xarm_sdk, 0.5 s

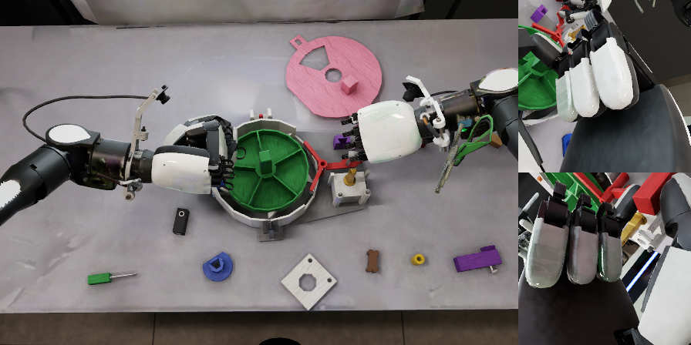R 470 -175 61, -18 11 -98, 8 -99 -13, 17, tips 33 90 71, 37 50 76, 25 72 2, 41 69 -11, 56 66 -23. L 468 80 166, 57 -41 -71, -52 -85 7, 14, tips 29 -93 71, 31 -57 77, 11 -76 7, 25 -76 -5, 41 -76 -18. Camera 149 -4 856, 33 4 -94, 1 -100 -3
right.set_servo_cartesian([470.1, -174.8, 61.2, -172.6, 9.5, 5.6])
right.set_gripper_position(153)
right.move_thumb(32.8, 89.6, 71.2)
right.move_index(36.9, 49.8, 76.1)
right.move_middle(25.0, 71.8, 1.7)
right.move_ring(40.6, 68.6, -10.6)
right.move_little(56.1, 65.7, -22.8)
left.set_servo_cartesian([468.0, 80.2, 166.3, 174.4, -44.5, -27.5])
left.set_gripper_position(129)
left.move_thumb(29.4, -93.2, 71.4)
left.move_index(31.3, -56.8, 77.2)
left.move_middle(10.8, -76.4, 7.1)
left.move_ring(25.3, -76.4, -5.0)
left.move_little(40.6, -76.1, -17.7)

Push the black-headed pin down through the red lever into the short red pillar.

right.set_gripper_position(0)
right.move_thumb(32.9, 89.6, 71.0)
left.set_servo_cartesian([480.8, -4.6, 159.5, 172.4, -45.8, -26.5])
left.set_gripper_position(0)
left.move_thumb(29.4, -93.3, 71.5)
left.move_index(31.3, -56.7, 77.2)
